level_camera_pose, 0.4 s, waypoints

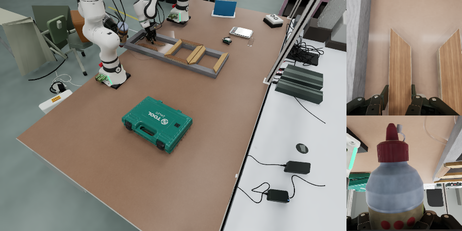R -376 666 1216, 73 41 -55, 60 0 80, 68. L -192 853 1490, 27 95 -15, -48 0 -88, 40. Camera 869, -1 80 60, 100 1 0
R406666554573541445560500580068 L452713622527595485452500412040

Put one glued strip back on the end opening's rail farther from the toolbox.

R406666554573541445560500580030 L452712622527595485452500412000
